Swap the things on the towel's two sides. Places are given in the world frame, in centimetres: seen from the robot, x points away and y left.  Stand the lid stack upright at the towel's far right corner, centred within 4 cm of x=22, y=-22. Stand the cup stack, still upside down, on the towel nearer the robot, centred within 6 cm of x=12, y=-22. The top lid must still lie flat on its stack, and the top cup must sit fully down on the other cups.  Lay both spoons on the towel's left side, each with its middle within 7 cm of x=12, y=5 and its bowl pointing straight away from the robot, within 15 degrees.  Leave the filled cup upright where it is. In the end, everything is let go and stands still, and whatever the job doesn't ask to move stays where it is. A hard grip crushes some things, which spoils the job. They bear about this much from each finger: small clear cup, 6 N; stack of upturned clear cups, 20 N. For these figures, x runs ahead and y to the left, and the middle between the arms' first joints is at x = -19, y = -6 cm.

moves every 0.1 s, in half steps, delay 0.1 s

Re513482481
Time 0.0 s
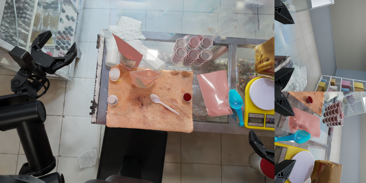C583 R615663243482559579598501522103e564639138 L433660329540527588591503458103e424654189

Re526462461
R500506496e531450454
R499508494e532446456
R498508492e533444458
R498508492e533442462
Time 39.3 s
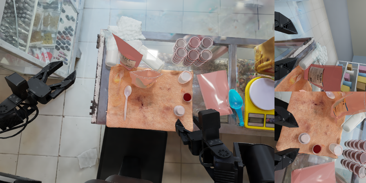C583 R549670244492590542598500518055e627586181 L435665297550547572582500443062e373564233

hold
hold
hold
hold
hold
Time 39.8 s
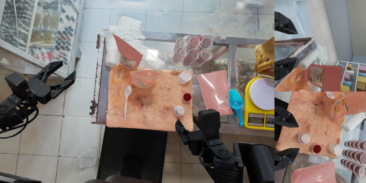C583 R549670244492590542598500518055e627586181 L435665297550547572582500443062e373564233

done
